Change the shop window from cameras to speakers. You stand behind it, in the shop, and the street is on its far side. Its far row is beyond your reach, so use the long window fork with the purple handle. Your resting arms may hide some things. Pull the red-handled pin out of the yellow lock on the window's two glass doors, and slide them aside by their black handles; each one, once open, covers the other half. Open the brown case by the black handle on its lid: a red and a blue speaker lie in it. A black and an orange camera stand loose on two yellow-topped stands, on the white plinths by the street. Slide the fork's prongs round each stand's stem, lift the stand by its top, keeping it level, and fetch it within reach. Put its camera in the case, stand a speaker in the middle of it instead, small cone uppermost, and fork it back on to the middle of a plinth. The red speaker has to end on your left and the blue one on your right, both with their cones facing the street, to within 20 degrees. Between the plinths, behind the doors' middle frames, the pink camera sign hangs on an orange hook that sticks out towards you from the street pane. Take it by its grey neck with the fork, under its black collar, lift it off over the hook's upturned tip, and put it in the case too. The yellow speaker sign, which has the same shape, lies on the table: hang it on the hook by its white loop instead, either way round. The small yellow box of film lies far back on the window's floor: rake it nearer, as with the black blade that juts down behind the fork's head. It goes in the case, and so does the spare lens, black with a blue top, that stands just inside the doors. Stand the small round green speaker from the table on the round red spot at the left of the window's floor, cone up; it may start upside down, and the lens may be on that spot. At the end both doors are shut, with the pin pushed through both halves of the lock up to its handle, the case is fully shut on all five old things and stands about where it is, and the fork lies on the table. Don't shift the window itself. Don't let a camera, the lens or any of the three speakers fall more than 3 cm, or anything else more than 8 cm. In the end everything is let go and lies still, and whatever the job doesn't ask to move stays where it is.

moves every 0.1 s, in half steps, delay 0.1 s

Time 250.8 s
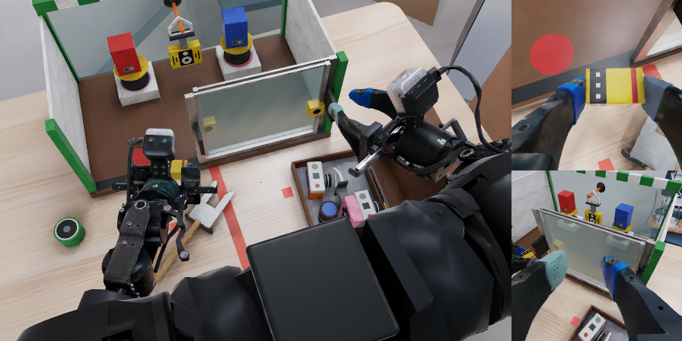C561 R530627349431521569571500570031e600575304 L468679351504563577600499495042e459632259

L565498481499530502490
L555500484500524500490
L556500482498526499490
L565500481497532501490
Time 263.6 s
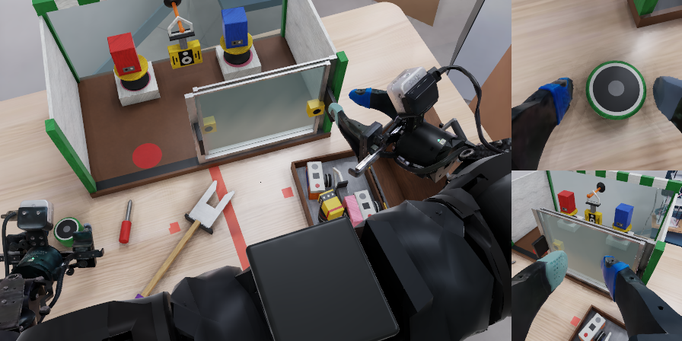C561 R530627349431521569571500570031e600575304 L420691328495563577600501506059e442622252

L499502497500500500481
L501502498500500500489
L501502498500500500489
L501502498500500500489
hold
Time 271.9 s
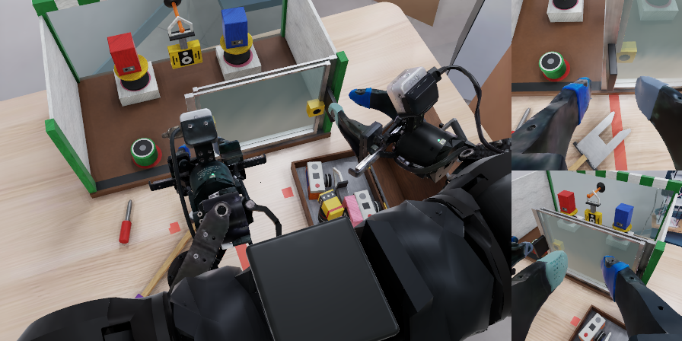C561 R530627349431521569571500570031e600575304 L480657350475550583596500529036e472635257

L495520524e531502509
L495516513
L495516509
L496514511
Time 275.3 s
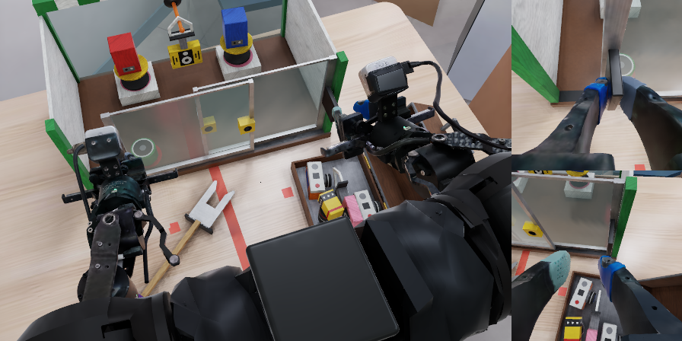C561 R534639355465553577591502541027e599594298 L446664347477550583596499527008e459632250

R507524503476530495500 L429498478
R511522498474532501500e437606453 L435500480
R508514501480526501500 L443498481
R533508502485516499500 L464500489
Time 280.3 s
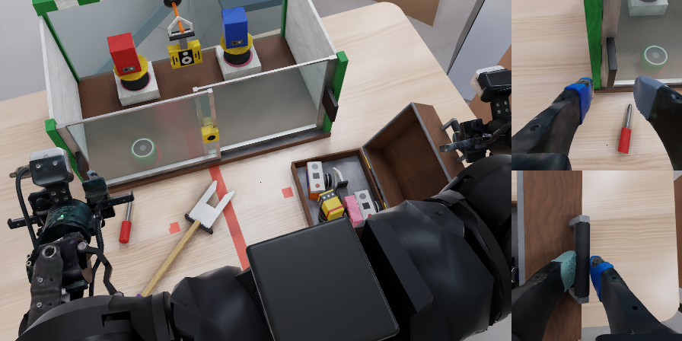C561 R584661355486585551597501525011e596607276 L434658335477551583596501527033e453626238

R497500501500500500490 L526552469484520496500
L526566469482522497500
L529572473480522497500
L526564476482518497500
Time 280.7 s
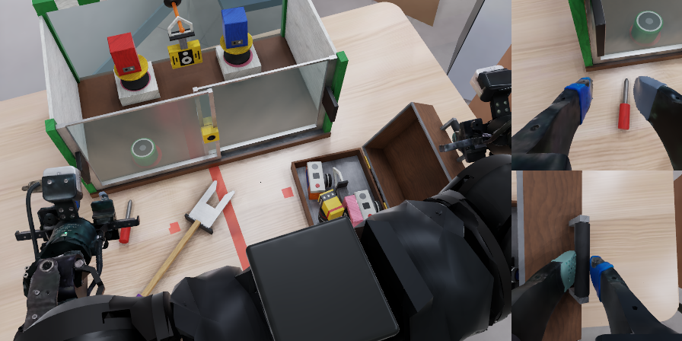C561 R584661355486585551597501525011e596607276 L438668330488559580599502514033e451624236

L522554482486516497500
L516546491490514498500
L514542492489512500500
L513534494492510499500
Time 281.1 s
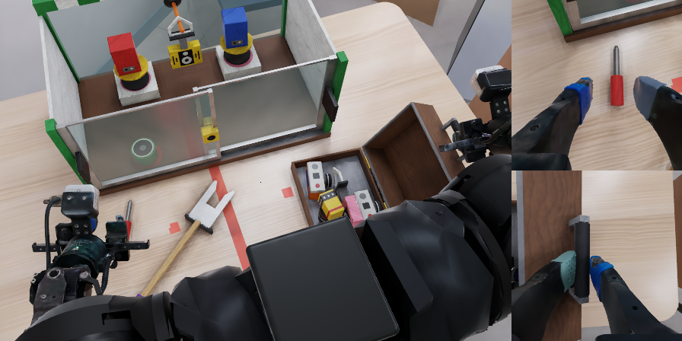C561 R584661355486585551597501525011e596607276 L442678326496567574600501504033e451624237

L512522496496508499500
L509520499496506499500
L508520501496506499500
L508518501
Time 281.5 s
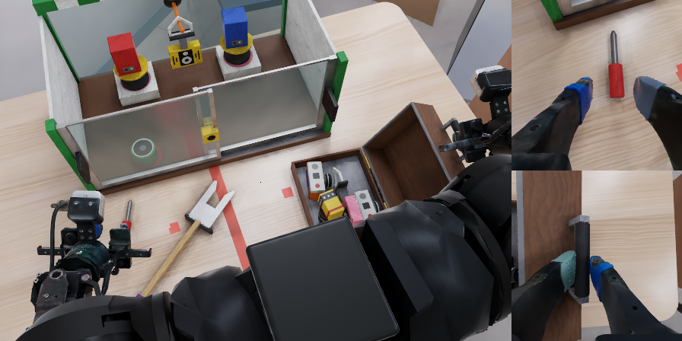C561 R584661355486585551597500525011e596607276 L442683325500570572600501499033e450625238

L510516502498504499500
L512516502
L509516504498504499500
L508514501
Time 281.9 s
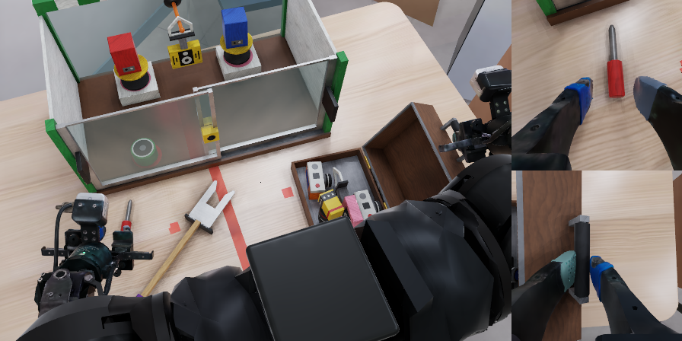C561 R584661355486585551597500525011e596607276 L443686325501570571600501498033e450625240

L506506500
L506502502
L507502503
L507502503
L507502503
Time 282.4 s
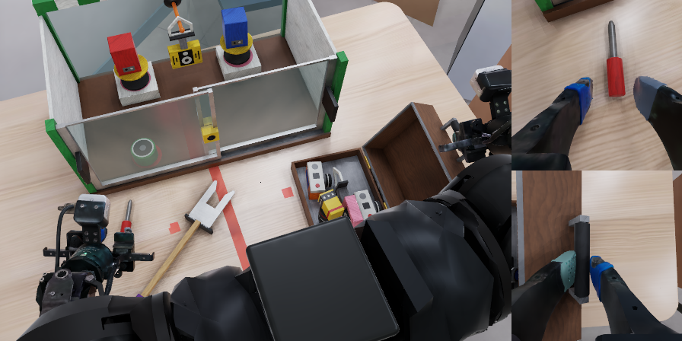C561 R584661355486585551597500525011e596607276 L443687325501571571600501497033e451626240

L504500501
hold
hold
R477480493
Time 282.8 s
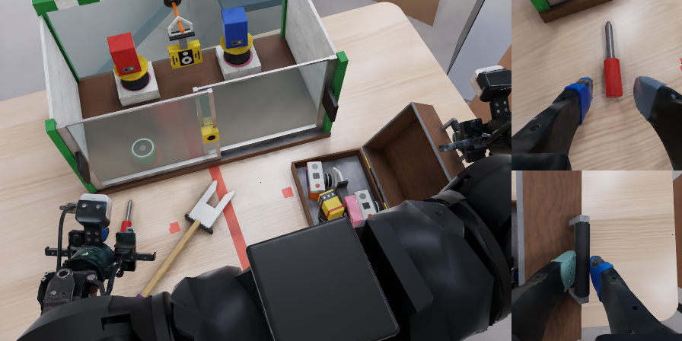C561 R584661355486585551597500525011e596607276 L444687325502571571600501497033e451626241

R456462488
R437458485
R437462485
R451474488
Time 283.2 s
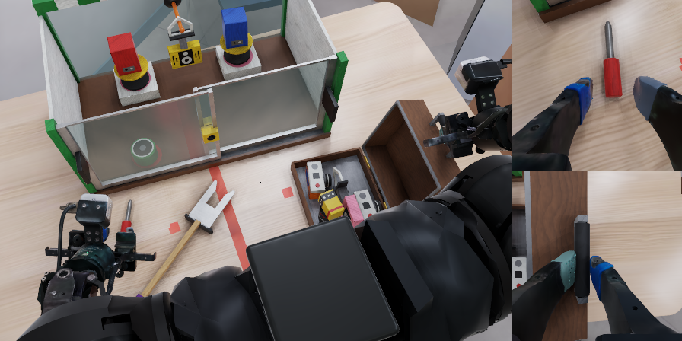C561 R575654354487585550597500525011e596607275 L444687325502571571600501497033e451626241

R451480488
R440480484
R447484487
R447492487
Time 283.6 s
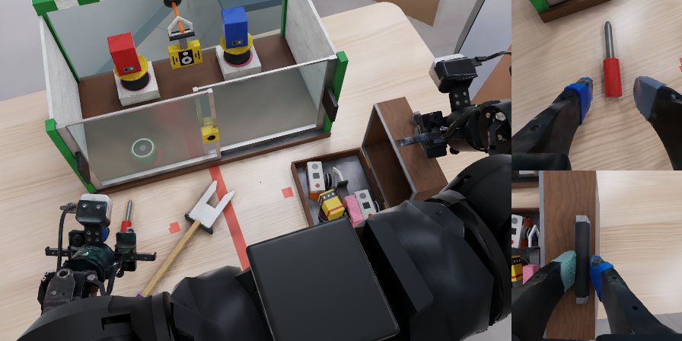C561 R564650351486585551597501525011e596608276 L444687325502571571600501496033e451626241

R437496485
R445496488
R445502488
R439508486
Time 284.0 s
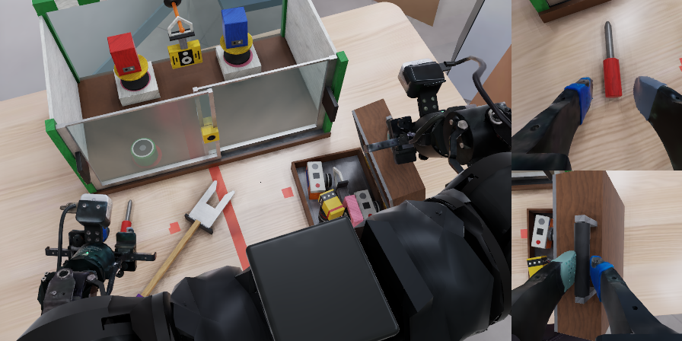C561 R553649348486585551597501525011e595610280 L444687325502571571600501496033e451626241

R447508489
R447514489e463544508
R439522486e449558500
R439522486499500508490
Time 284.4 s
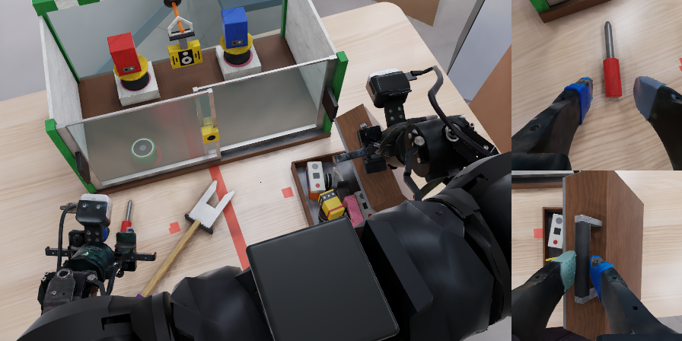C561 R543652345488585552597498526011e591615284 L444687325502571571600501496033e451626241

R443528487498500506490
R443536487
R449532487e440544478
R453538489e433544462
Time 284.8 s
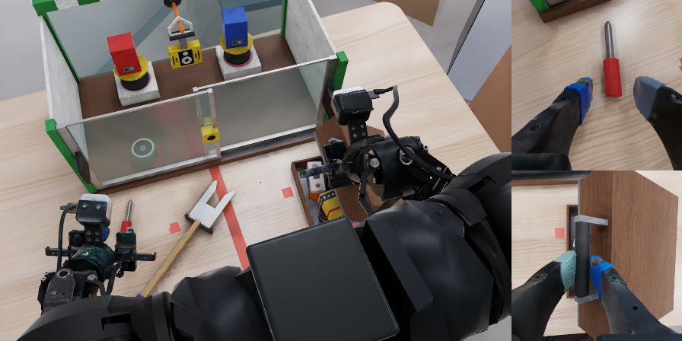C561 R533657342487585551597499526011e583622284 L444687325502571571600501496033e451626241

R448550485498502506490
R456544488
R465544491
R469546491e445518464
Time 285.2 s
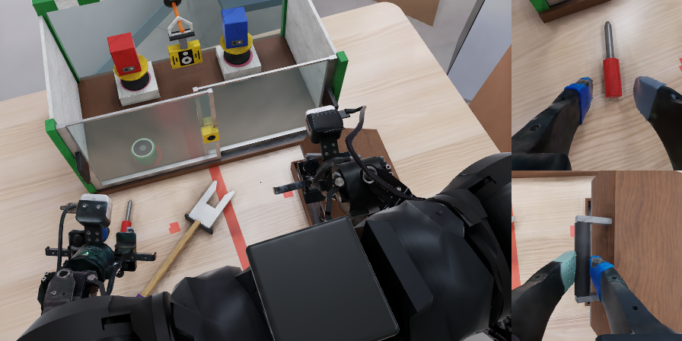C561 R524666340485585551596501526011e573628279 L444687325502571571600501496033e451626241

R475534493e444516460
R479530492
R483530494
R487528495
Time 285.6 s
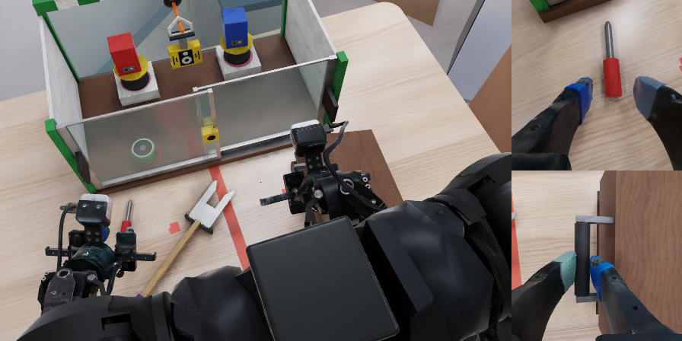C561 R520672339486585551596500526011e565630274 L444687325502571571600501496033e451626241

R492518499
R494516500e481502489
R494516500e479502488
R491516496
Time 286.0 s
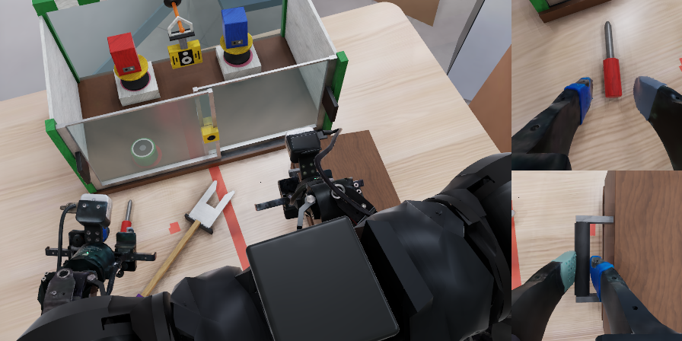C561 R519676339486585551597501526012e563631273 L444687325502571571600501496033e451626241

R493516495
R495516496
R494516498
R496510499
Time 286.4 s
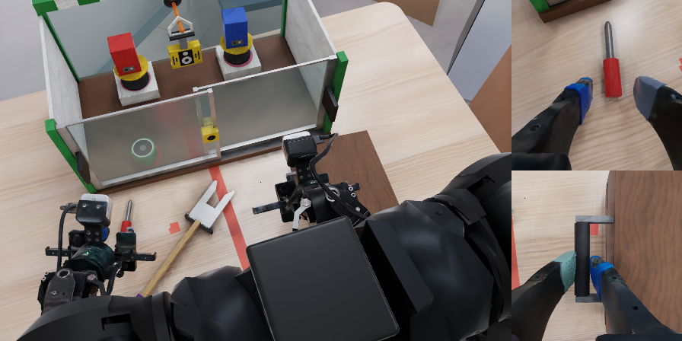C561 R518679339486585551597500526012e561631272 L444687325502571571600501496033e451626241

R498504499
hold
hold
R500502500498500499515 L502514507500496500500
R500502500498500499516 L505526515498490499500
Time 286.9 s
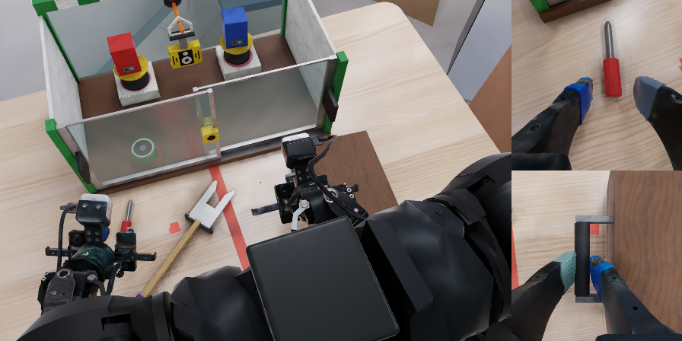C561 R518679339486585551597500526012e561631272 L444688325502571571600501497033e451626241

R500502500500502500512 L504534517498490499500
R504504500 L499532515
R506478489 L495520507
R508450479 L496508500
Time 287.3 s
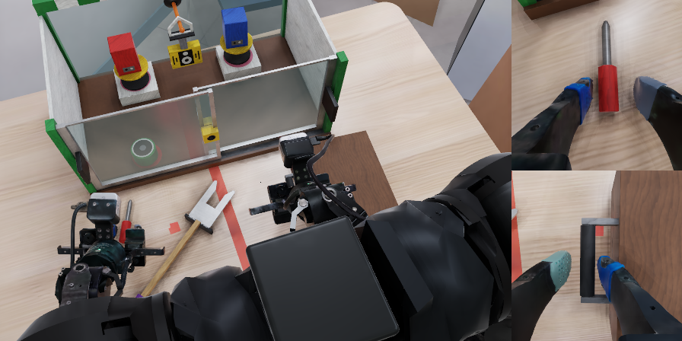C561 R517678338485585551597501526025e561631272 L445693328499571570600500501033e454629245

R509442482503498503500 L496502500499500502473
R514450486505496504500 L498500499499500502473
R533452491515490506500 L498500499500500500486
R546448496522486508500 L498502499500500500491
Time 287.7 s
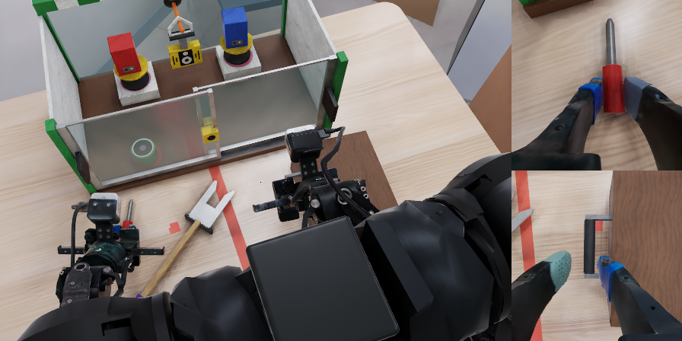C561 R518668336482582554596503528025e565629269 L445694329499571570600501501016e454629246

R541472492514490503500e543472465 L496502499500498500491
R544474495516490504500e546462464 L498500499500500500491
R551462500522486510500
R546474498516490504500
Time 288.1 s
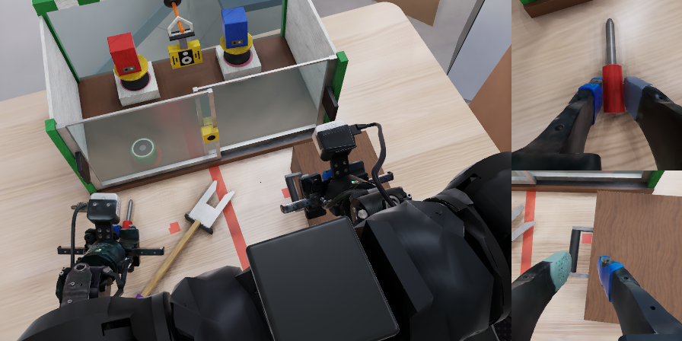C561 R526659337472572564593505536025e574623262 L445694329499571570600501501016e454629246

R549476495516488502500
R548464499522482508500
R548476497516488502500
R540484491511490500500
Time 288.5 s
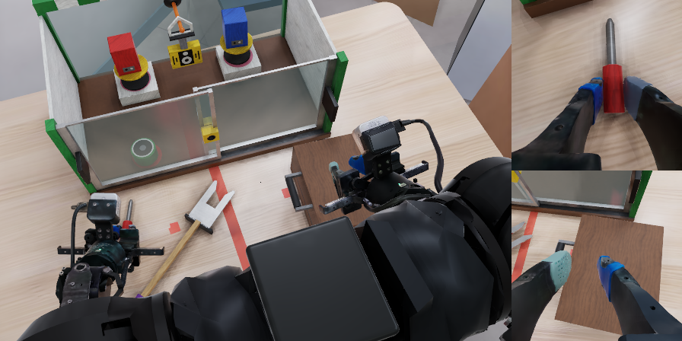C561 R535652338462559571590504544025e584613257 L445694329499571570600501501015e454629246

R531476497513490505500
R535480498513492505500
R529488496509492504500
R523494496504496500500
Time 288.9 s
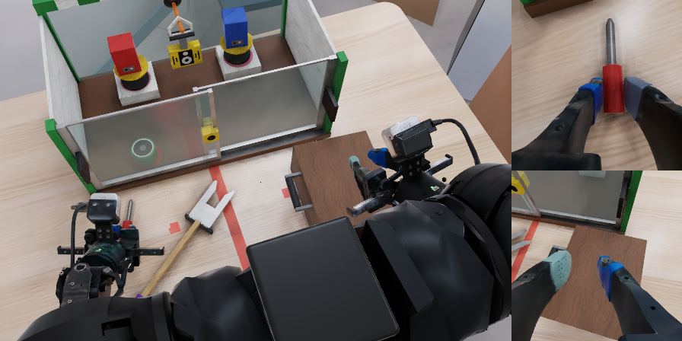C561 R540647338455549574586503550025e588606255 L445694329499571570600501501015e454629246

R518494498504496500500
R513490499506496502500
R515492499504496501500
R513492499504496501500
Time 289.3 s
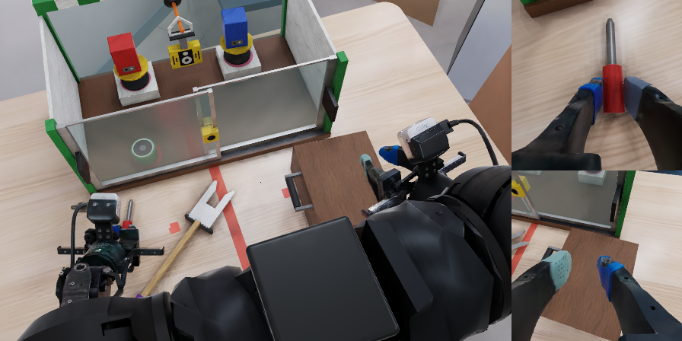C561 R543645338453546575585501553025e590603253 L445694329499571570600501501015e454629246

R513492500506496502500
R511492500506496502500
R509498499
R504500500
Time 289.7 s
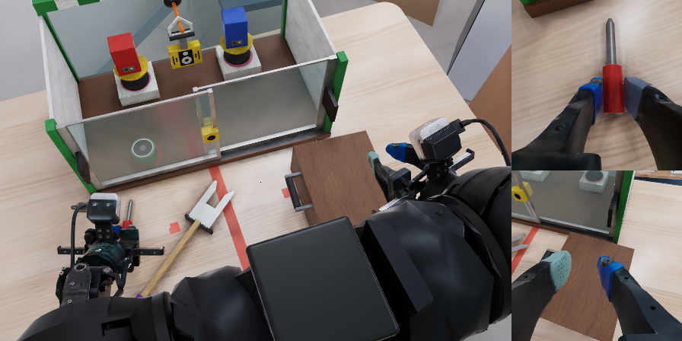C561 R545644339450542576584500555025e590601253 L445694329499571570600501501015e454629246

hold
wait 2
L500478500
L502458501
L519448507504496495490
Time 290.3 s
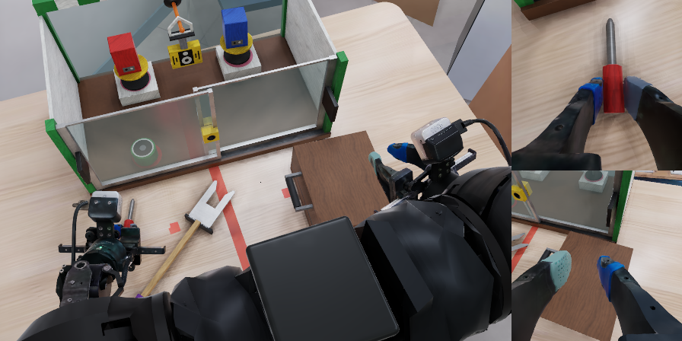C561 R546644339450542576584500555025e591601253 L446692329500572570600500500015e454629246

L531452509504492489490
L551458513507490481490
L560462516508486478490
L563468515508488478490
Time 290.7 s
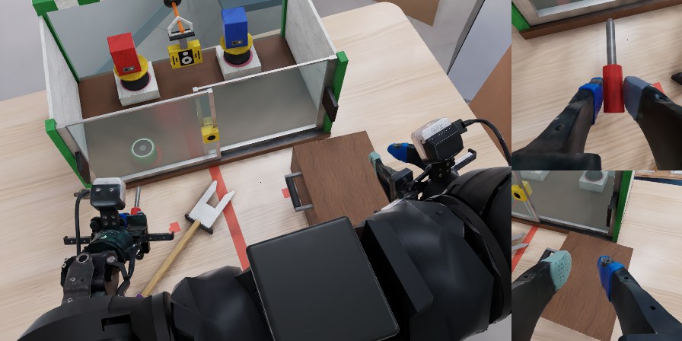C561 R546644338450542576583500555025e591601253 L452683331502570572600492505015e455629243

L561470514508488479490
L563472515507486477490
L563472515508488478490
L563472515508488479490
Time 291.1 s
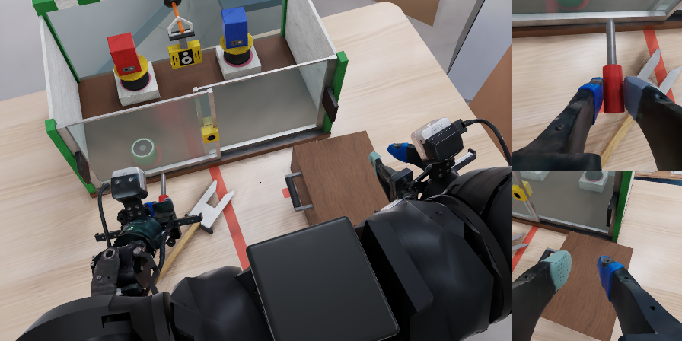C561 R546644338450542576583500555025e591601253 L465677334505565576596477513015e462631242

L565474516507486477490
L565474516507488477490
L555480514505490481490
L546482515506492485490
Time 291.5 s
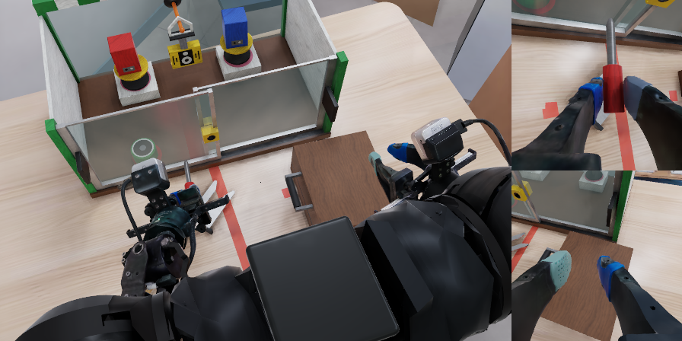C561 R546644338450542576583500555025e591601253 L476673338507561579590463521015e470633243

L536484511505494487490
L528488511504496491490
L524490511503496493490
L521492512503496493490
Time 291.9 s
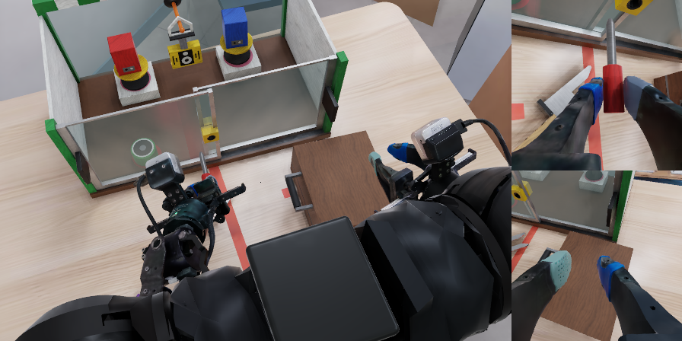C561 R546644338450542576583500555025e591601253 L483670340509558581586455523015e474634244

L512494509e489500507
L507494509e481500510
L507494511503500499490
L506494513
